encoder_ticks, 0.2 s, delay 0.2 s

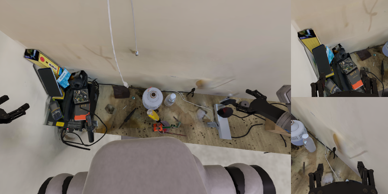R joints -61 35 78 -127 35 32 71, 256 -394 348, 67 44 -60, 59 -80 7, 72. L joints 73 45 -109 -123 -58 58 -64, 261 431 458, 74 -32 -60, -40 -92 0, 72. Camera 134 9 924, 25 -1 -97, -6 -100 0
1356,2448,2936,607,2444,2418,2851,72,2879,2561,811,645,1389,2708,1325,72

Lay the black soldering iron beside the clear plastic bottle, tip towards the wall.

1180,2552,2928,587,2558,2201,2849,72,2879,2561,811,645,1389,2708,1325,72
